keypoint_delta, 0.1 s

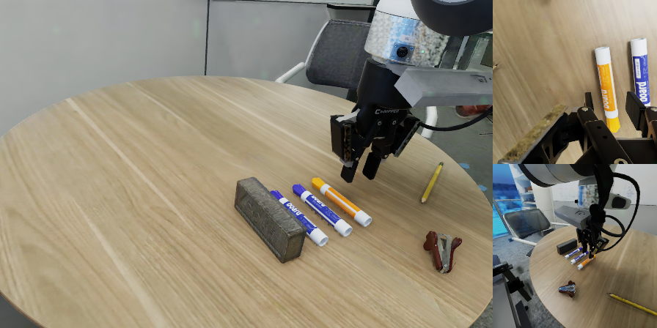R 197 255 426, -2 100 -1, -93 -2 -36, 39. Camera 323, 6 52 85, 99 -11 0

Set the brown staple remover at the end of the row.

R566481442525498476484501529
